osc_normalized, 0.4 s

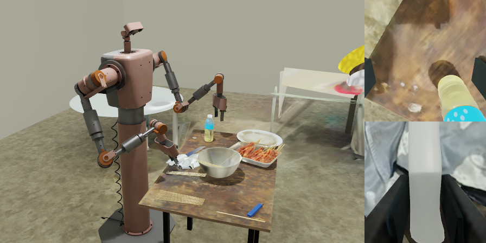R 319 -90 27, 23 40 -88, 87 -50 0, 23. L 450 426 139, 0 4 -100, 66 -75 -3, 78. Camera 947 -1676 890, -32 88 -34, 94 34 0

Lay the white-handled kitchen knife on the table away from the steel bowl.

[-0.008, -0.004, 0.103, 0.000, 0.000, 0.000, 1.00, 0.000, 0.000, 0.000, 0.000, 0.000, 0.000, -1.00]
